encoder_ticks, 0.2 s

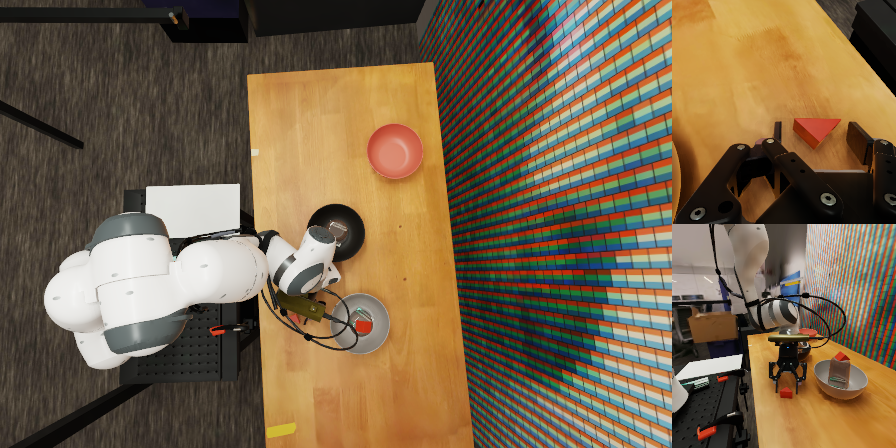R joints 21 25 -10 -136 -41 127 -22, 390 -53 18, -25 -66 -71, -93 36 -1, 64. Camera 502 87 1246, 0 11 -99, 100 1 1
2289,2334,1935,501,1578,3494,1794,64

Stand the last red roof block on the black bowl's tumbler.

2289,2334,1935,502,1581,3489,1792,60
